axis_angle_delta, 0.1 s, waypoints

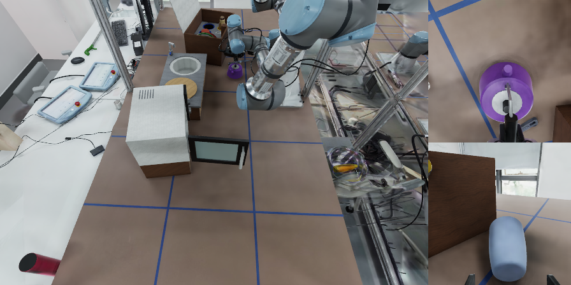R 146 -442 49, 46 -82 -33, -87 -49 0, 87. L 283 -184 133, -12 -32 -94, 94 -33 0, 14. Camera 380 1125 1014, 2 -57 -82, -100 -4 0

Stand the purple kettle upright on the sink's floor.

right position: 2.1 -3.9 -1.4; rotation: 0.81 0.22 0.54 0.3; gripper: 8.8
left position: 2.5 0.6 5.9; rotation: -0.80 -0.55 -0.23 0.2; gripper: 0.0
